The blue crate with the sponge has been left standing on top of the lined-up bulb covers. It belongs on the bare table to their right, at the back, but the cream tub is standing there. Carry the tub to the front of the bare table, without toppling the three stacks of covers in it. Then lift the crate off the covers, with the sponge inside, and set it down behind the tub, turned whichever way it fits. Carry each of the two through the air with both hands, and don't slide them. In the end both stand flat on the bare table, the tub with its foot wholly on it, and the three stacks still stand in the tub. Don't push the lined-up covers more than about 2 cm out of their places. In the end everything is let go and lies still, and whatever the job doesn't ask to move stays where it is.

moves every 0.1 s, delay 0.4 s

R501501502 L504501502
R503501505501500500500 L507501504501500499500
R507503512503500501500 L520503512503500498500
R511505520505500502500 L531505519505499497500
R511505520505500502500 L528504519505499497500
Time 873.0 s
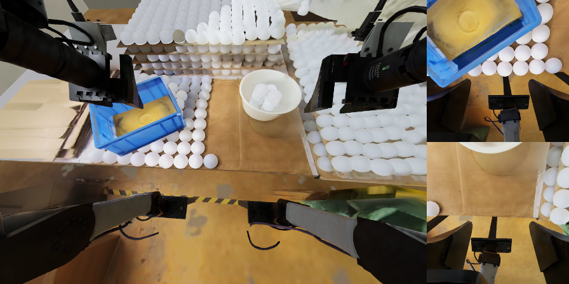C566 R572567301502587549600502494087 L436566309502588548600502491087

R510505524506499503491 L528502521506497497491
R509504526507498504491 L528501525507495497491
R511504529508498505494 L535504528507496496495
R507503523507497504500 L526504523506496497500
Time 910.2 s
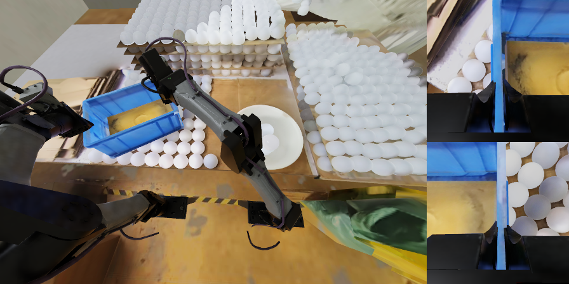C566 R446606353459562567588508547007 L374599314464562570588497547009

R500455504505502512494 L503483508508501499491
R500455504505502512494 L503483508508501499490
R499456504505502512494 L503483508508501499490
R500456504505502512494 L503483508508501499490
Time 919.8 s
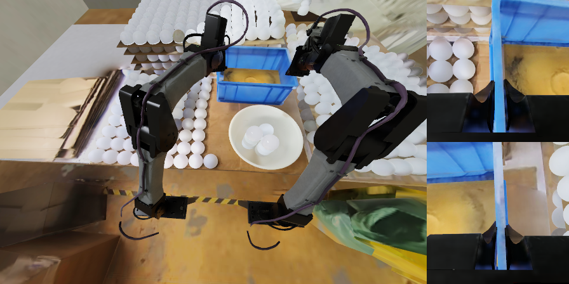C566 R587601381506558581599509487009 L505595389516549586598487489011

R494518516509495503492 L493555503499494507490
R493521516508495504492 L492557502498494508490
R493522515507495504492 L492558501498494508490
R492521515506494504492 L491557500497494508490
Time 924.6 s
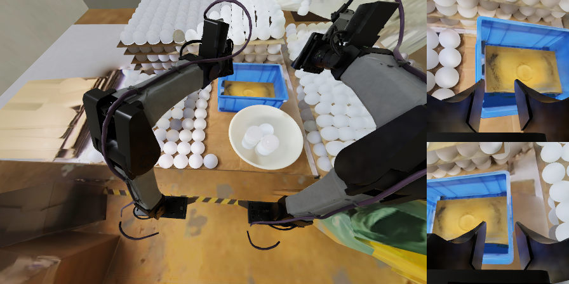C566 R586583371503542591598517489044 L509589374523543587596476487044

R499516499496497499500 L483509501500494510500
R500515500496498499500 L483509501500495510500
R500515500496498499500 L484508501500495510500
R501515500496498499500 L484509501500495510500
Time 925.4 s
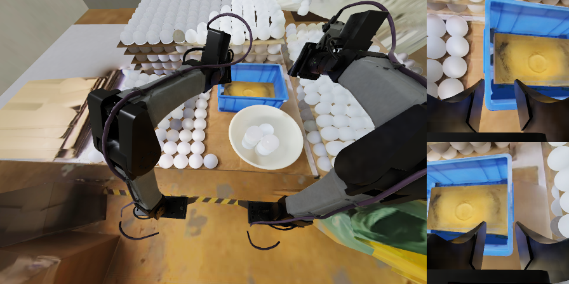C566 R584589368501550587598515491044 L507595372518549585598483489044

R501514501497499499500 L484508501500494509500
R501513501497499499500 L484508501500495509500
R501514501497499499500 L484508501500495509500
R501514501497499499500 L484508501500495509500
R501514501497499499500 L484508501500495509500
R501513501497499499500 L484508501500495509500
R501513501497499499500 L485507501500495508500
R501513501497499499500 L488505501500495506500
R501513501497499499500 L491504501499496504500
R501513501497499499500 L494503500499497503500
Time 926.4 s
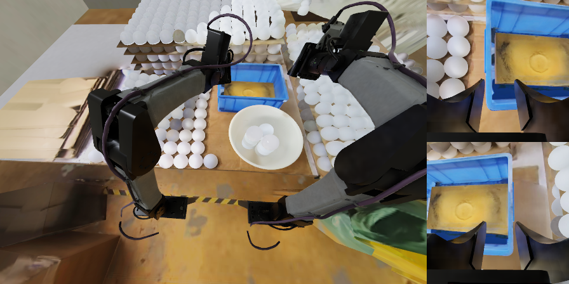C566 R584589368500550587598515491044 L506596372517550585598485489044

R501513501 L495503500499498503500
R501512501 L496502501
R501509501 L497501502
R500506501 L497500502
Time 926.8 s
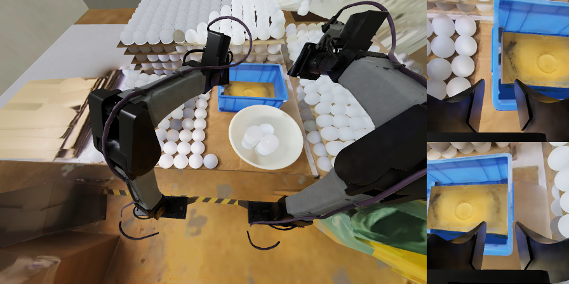C566 R584589368500550587599514491044 L504597372512550585599489492044

R500505501 L497500502
R500504501 L497500502
R500504501 L497500502
R500505501 L497500502
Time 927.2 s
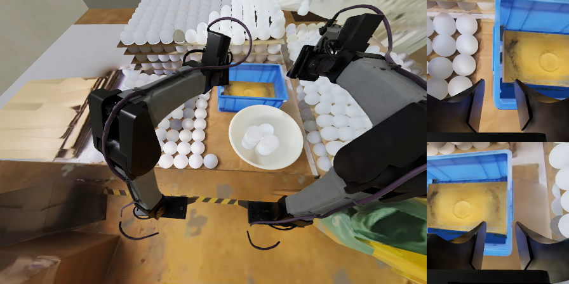C566 R585591368500551586599514492044 L503597371512551585599490492044

R500504501 L498500502
R500504501 L497500502
R500504501 L497500502
R500504501 L498500502
R500504501 L498500502
R500504501 L498500502
R500502500 L498500502
L498500502
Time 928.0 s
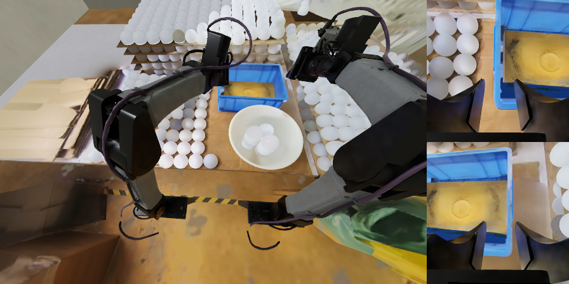C566 R585592368500552585599514492044 L503597371511551585599491492044

done
